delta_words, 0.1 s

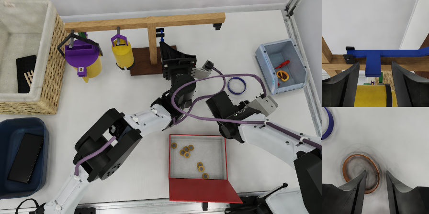R 261 791 221, 57 71 41, 58 0 -81, 30. L 8 669 429, -8 0 100, 4 100 0, 51. Camera 811, -1 94 33, 100 1 0

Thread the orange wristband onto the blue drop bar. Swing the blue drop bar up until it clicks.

R right 0 close 1 L right 1 up 1 near 1 tipaway 0 close 1
